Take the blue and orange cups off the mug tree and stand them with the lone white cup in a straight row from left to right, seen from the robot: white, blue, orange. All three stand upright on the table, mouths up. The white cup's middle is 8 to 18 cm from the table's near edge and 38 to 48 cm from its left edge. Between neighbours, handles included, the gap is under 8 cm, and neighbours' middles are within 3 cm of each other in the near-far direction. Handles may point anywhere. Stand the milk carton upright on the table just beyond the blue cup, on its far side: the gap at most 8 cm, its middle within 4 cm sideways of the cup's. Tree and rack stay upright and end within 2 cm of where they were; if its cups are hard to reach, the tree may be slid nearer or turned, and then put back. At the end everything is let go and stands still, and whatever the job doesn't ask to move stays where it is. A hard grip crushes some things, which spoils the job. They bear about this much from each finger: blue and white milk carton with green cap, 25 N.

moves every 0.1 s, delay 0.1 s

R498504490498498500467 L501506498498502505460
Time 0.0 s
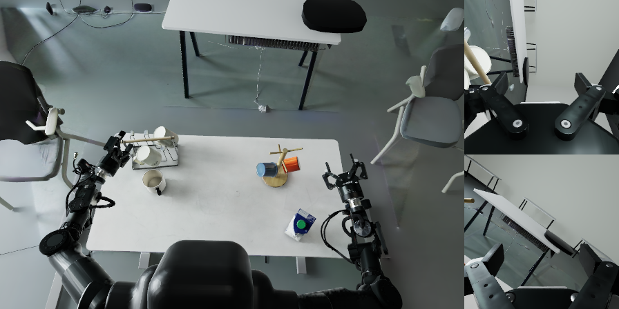C562 R610736373484496599581443511089e610716250 L405745398535503593498400504089e384717282

R496508480495497500467 L502511495496504510460
R494514465492494499479 L502518492494506517469
R491518454489492498500 L504523489492508522489
R490522445486491498500 L504527487490509525500
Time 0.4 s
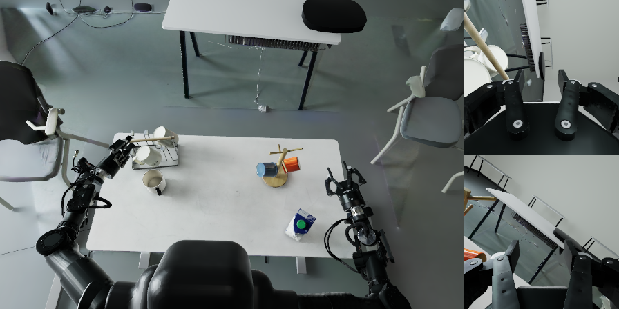C562 R607740363477504597580444521057e612710244 L407752395540517590517402511048e383714282

R487521441485490498500 L503529486490510527500
R487521441485491497500 L502529485490511528500
R486520443485491497500 L502529485490511528500
R488517451486492498500 L502529485491511528500
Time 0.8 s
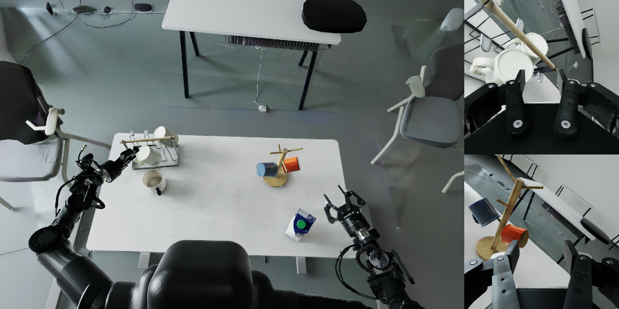C562 R602748340465523591575449542057e615692235 L408766388540547579557420519047e381708283

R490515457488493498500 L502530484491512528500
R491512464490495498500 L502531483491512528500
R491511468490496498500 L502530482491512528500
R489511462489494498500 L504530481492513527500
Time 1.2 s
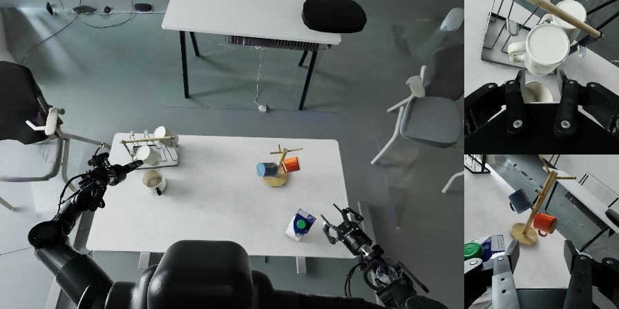C562 R597753323458537583570455556057e613675239 L407780381526572565587454516047e382704286

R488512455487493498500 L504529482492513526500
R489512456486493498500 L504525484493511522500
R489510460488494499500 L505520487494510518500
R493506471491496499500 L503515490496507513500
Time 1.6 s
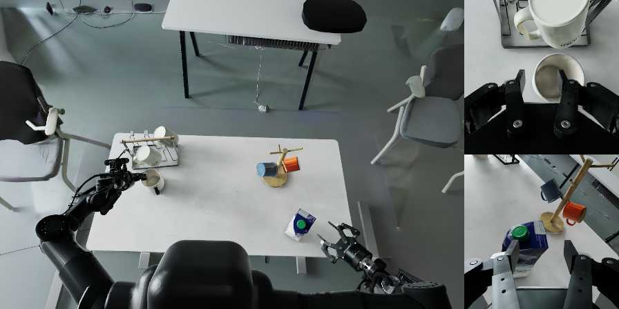C562 R592757307451551571563464569057e610665247 L406792373507584554599490503047e385704290

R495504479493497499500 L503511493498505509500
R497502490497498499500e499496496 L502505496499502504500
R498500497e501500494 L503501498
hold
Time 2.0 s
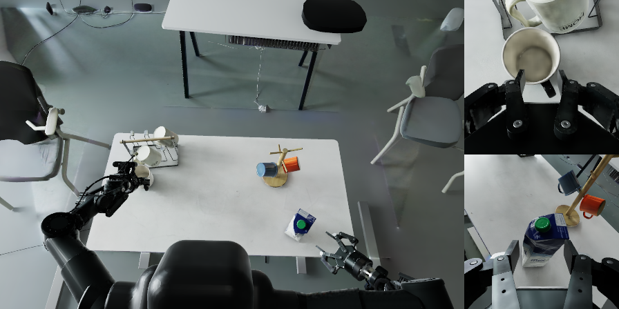C562 R590759299450557565560469574057e608662249 L407795371501586551600501498047e387704291

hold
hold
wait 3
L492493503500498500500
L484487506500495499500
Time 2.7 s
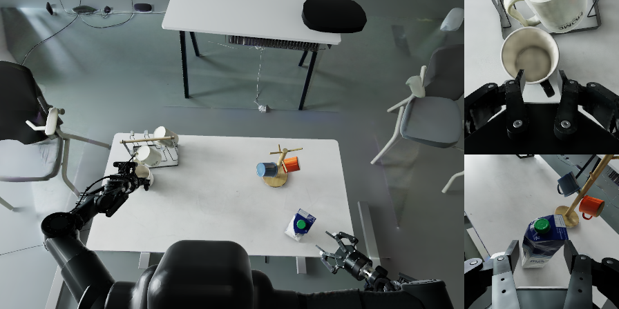C562 R590759299450557565560469574057e608662248 L407795370501586551600500498047e387704291

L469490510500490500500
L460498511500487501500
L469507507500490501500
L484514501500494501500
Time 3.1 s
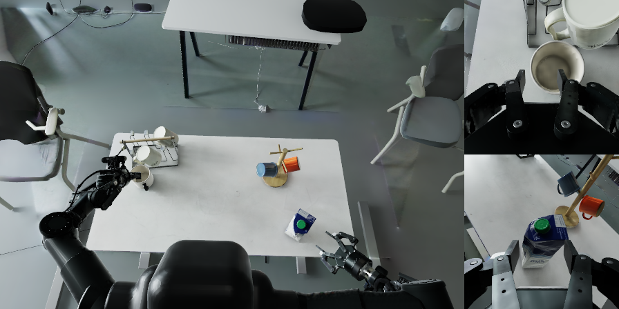C562 R590759299450557565560469574057e608662248 L395792375494586551599500512047e386704292

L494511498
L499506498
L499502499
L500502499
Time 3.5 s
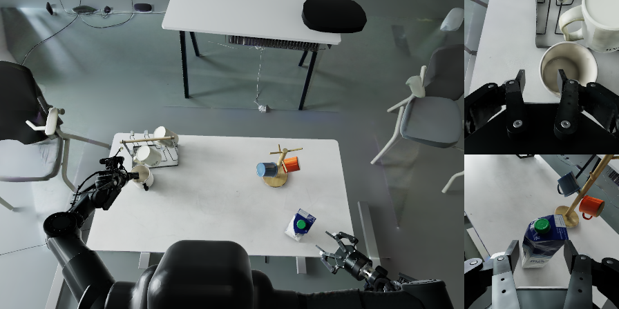C562 R590759299450557565560469574057e608662248 L392795375491586551599501516047e387706292

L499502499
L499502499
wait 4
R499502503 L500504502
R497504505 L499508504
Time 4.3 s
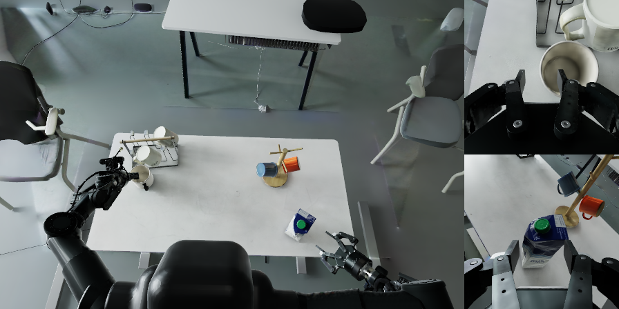C562 R590759299450557565560469574057e609662247 L392795375491586550599501516047e388706292

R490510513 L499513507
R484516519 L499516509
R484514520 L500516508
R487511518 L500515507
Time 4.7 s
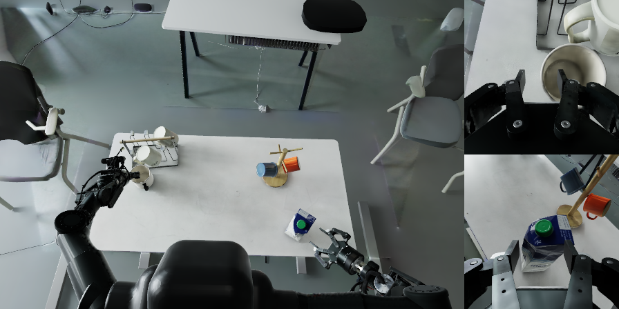C562 R586764304450558564559469574057e611667244 L391800378491586550599501516047e392710295

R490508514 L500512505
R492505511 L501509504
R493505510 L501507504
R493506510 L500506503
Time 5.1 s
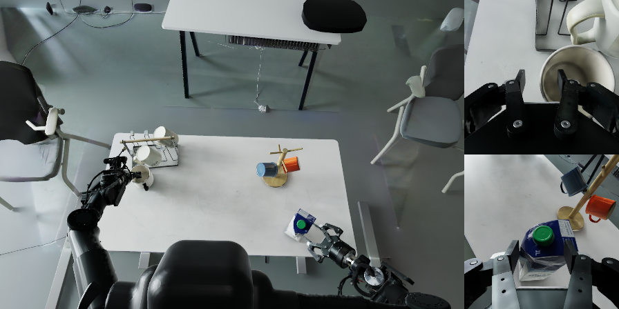C562 R582768309450558565560469574057e613674240 L391805380491586550599501516047e397714297

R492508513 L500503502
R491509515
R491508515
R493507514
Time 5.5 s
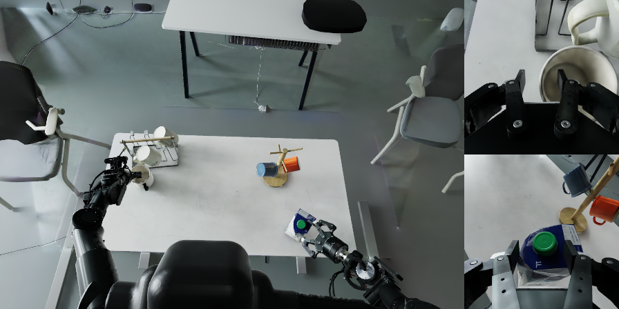C562 R578772314449558564559469574057e615682236 L391806381491586550599501516047e400715298

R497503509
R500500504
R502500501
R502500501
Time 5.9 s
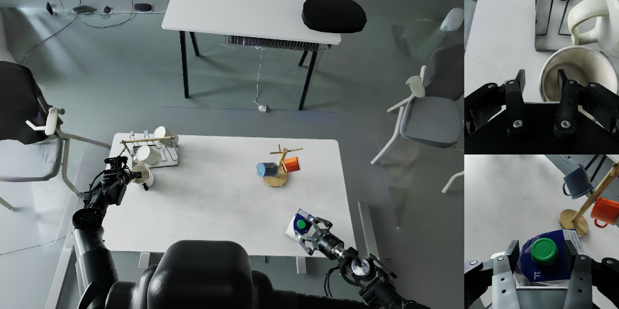C562 R577774316449557565560469574057e615687235 L391806381491586550599501516047e400715298

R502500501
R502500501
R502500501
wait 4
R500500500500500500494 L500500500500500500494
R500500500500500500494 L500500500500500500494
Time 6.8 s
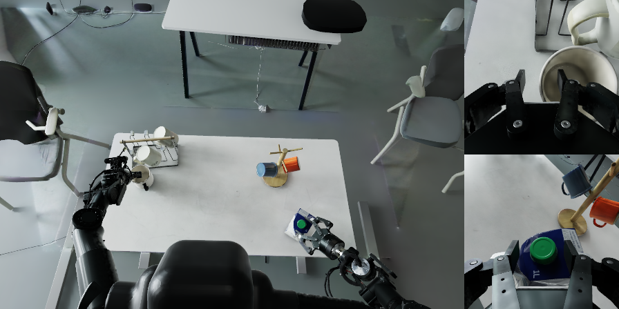C562 R577774316450557565560469574056e615687235 L391806381491586550599501516046e400715298

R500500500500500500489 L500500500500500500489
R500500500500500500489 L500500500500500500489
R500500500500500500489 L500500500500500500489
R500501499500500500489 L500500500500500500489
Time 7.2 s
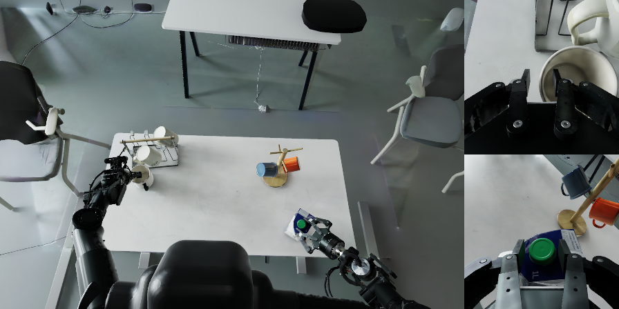C562 R577774317449557565560469574042e615687235 L391806381491586550599501516032e400715298

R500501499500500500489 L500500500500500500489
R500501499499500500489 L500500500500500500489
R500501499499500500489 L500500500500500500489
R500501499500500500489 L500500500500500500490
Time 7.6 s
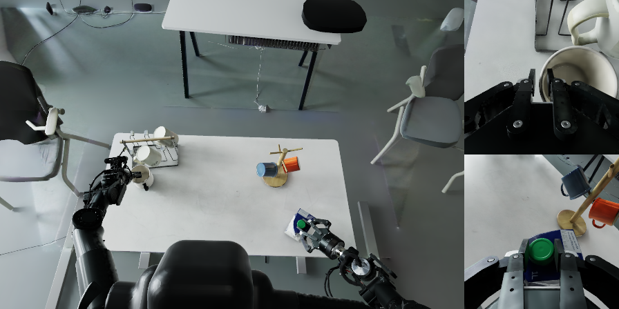C562 R577773317449556565560469574033e615687235 L391806381491586550599501516017e400715298

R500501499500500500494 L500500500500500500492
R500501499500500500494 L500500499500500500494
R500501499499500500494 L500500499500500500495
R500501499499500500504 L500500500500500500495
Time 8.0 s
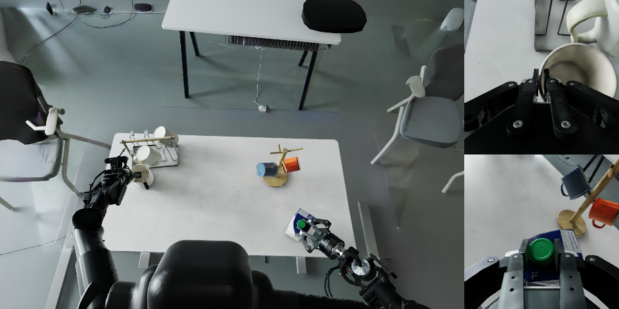C562 R577773317449556565560469574033e615687235 L392806381491586550599501515009e400715298

L499500500500500500495
L499500500500500500504
hold
hold
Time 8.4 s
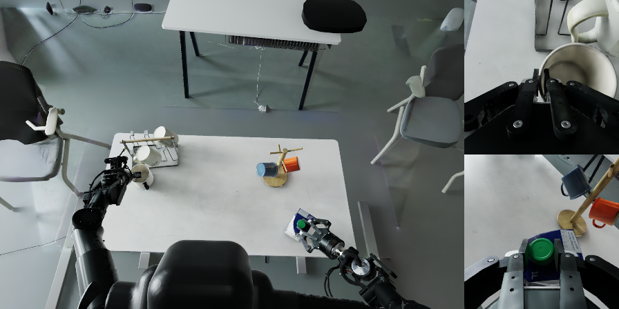C562 R577773317449556565560469574033e615687235 L391806381491586550599501515009e399715298

hold
R500492499 L500497499
R500483499 L500494497
R499479501 L500489495
R498480502 L499484496
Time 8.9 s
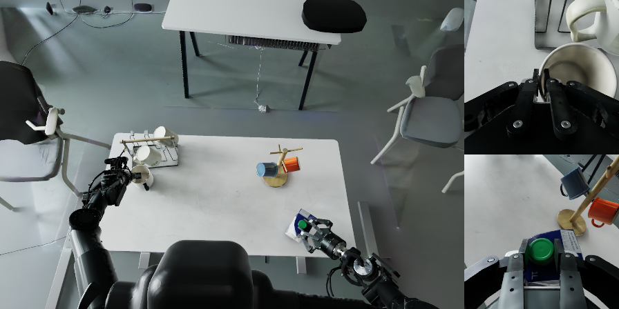C562 R577770316450558565560470574033e615682237 L392805379491586549599501515009e397714297

R496482502 L499481495
R493482502502499500500 L499479493
R484488504502497501500 L503480492500501499500
R476494505501495502500 L506482491500503499500
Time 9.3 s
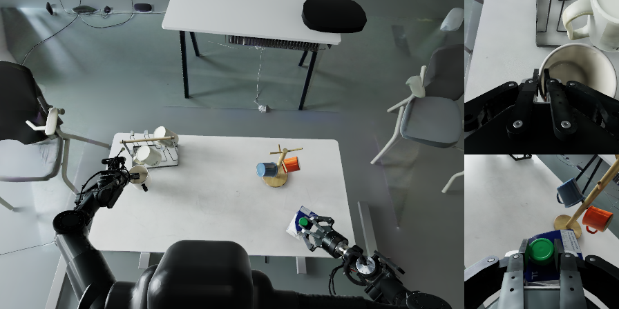C562 R576764316449557565560469574033e613675239 L392799376492587549599501515009e390708294

R465496511503494503500 L517491489500507500500
R458497515504493503500 L527498487500510500500
R447497520504492505500 L538502481500514500500
R440497525504491505500 L541503476500516500500
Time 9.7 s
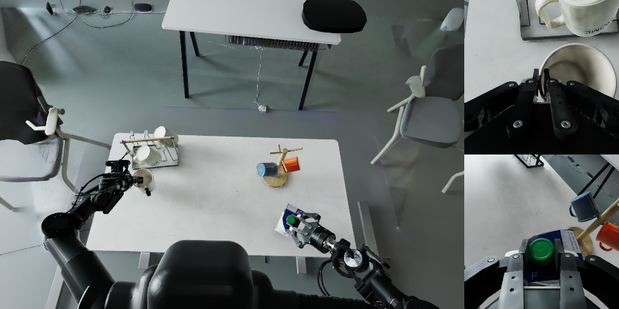C562 R562766320443556560553469579033e615686237 L401796371498587550600501503009e386705291

R435496528503491505500 L543504472499517500500
R434496528503490504500 L543503472499516500500
R434496528503490503500 L543501472499516499500
R435496528502491502500 L543500471500516499500
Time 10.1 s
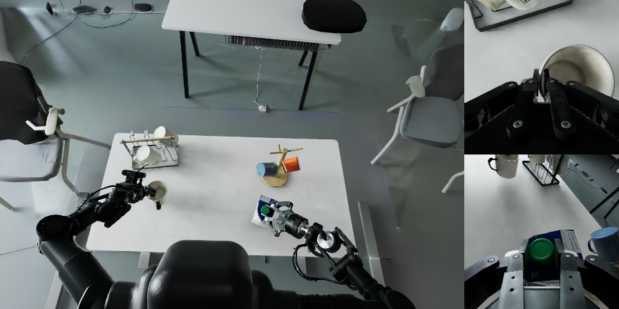C562 R538767330434553552543470585033e612711245 L419798359509587548598501479009e384703289

R435494527501492502500 L542500470501516500500
R435493526501492501500 L542500468500516499500
R435493524501491499500 L539499469500515499500
R435492522501492499500 L536499472501514499500
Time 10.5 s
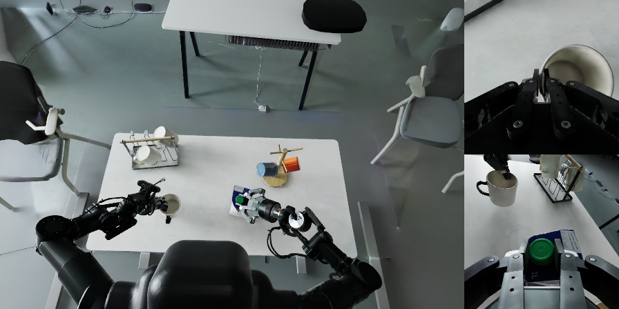C562 R513768340428554544533471590033e601724265 L435798347521587545590501457009e384703289

R440490519501493499500 L532499475500512499500
R445491515501494498500 L528499478500510499500
R459497512502496499500 L519506486500507499500
R469503508501496500500e478494521 L512513491500504499500
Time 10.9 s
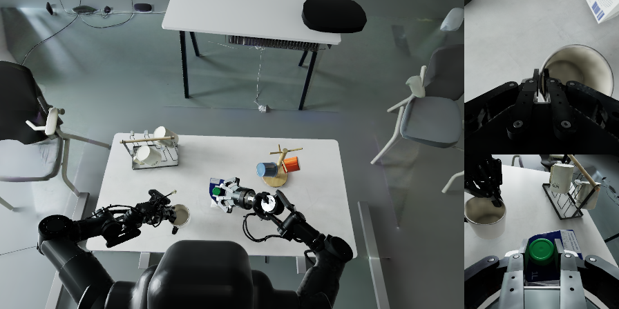C562 R491767347427557538524470592033e586727282 L447798337528586542582501443009e384704289

R485511505e489494513 L505515495
R494512504 L503514498
R499508502 L502508500
L502502499
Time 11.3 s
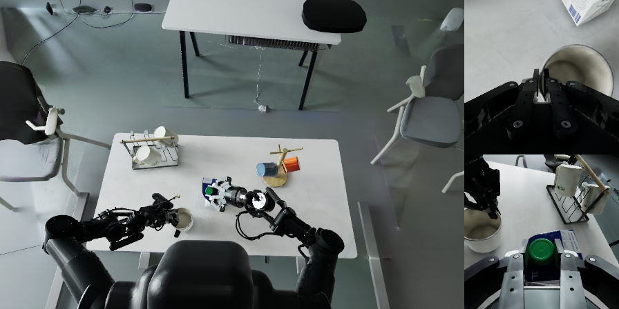C562 R485771349426557536521470593033e581726286 L448803336529586541581501441009e386708290

R499497501
R499497501
R499498501
R499498501
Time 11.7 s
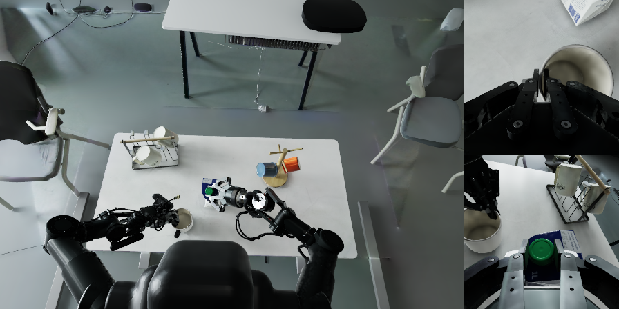C562 R485771349426557536522470593033e581727286 L449803335529586541581500441009e386708290

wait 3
R500502500 L500502500
R500504500 L500505500
R500506500 L500506500
R500507499 L499506500
R501506499 L499504500
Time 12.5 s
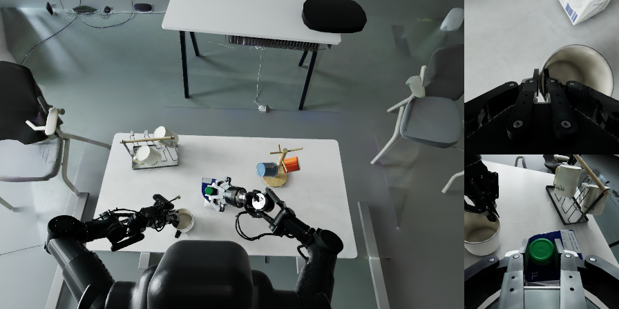C562 R485772349426556536522469593033e581727286 L449805336530586541581500441009e387709290

R501505499 L499504499
R501504500 L499504499
R501503499 L499503498
R501502499 L498503498
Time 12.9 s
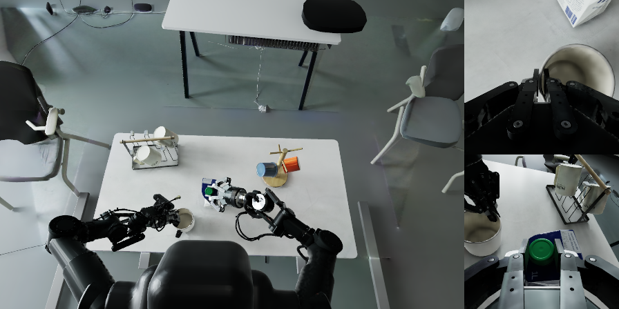C562 R485773349426556536522469593033e581727286 L449805336530586542581500441009e387710290

R501502499 L498502498
L498502498
L499502498
L499502499
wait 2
Re495512493
Re488523486
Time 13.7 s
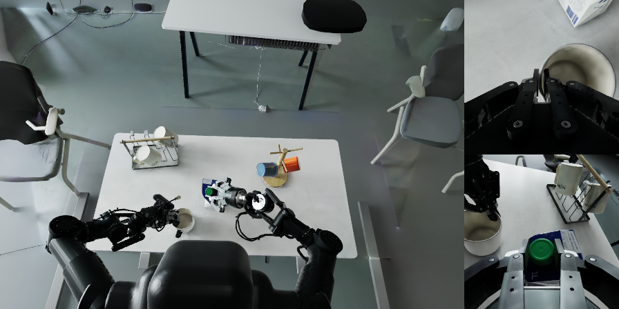C562 R485773349426557536521469593033e580728285 L449805336530586542581500441009e387710290

R498500499e483527483
Re479527482
hold
R501502498497502501500
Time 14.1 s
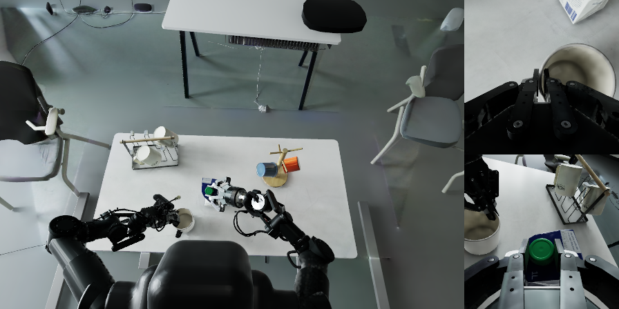C562 R484773349426556537521467592033e575736281 L449805336530586542581500441009e387710290

R503503500
R502501499
hold
hold
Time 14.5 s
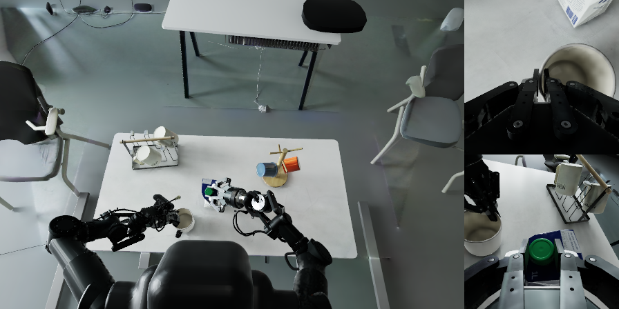C562 R485773349426556536522469593033e574738279 L449806336530586542581500441009e387710290

hold
hold
hold
hold
